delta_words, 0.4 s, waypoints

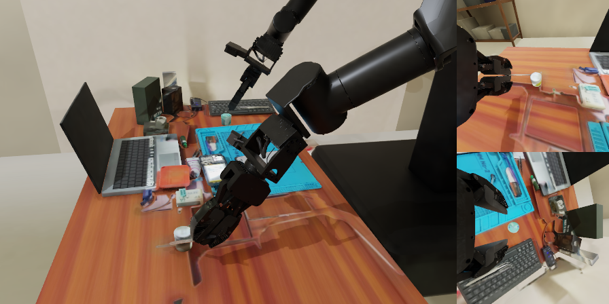R 12 479 1225, -48 87 13, 25 0 97, 69. L -51 472 517, -60 77 -23, 73 64 24, 4. Camera 555, 0 48 88, 100 1 0

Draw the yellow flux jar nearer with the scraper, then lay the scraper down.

R right 0 tipaway 0 close 1 L right 7 down 4 away 23 tipaway 1 cw 14 tipright 1 close 4
